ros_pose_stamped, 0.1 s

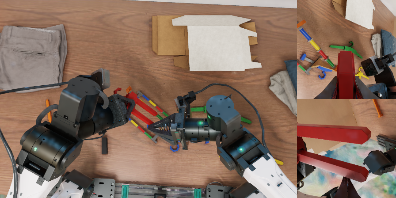R 170 38 274, 1 96 -27, -36 -25 -90, 0. L 216 100 318, 50 -53 -68, 13 -73 67, 16. Camera 48 39 921, 29 2 -96, 6 -100 0
right_pose: {position: {x: 0.1696, y: 0.0379, z: 0.2736}, orientation: {x: -0.784, y: 0.148, z: 0.105, w: 0.593}}
right_gripper: {position: 0.0000}
left_pose: {position: {x: 0.2158, y: 0.0999, z: 0.3181}, orientation: {x: 0.904, y: 0.151, z: 0.222, w: 0.332}}
left_gripper: {position: 0.0159}

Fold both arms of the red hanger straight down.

right_pose: {position: {x: 0.1736, y: 0.0082, z: 0.3079}, orientation: {x: -0.779, y: 0.137, z: 0.090, w: 0.605}}
left_pose: {position: {x: 0.2167, y: 0.1009, z: 0.3174}, orientation: {x: 0.904, y: 0.152, z: 0.224, w: 0.331}}
left_gripper: {position: 0.0000}
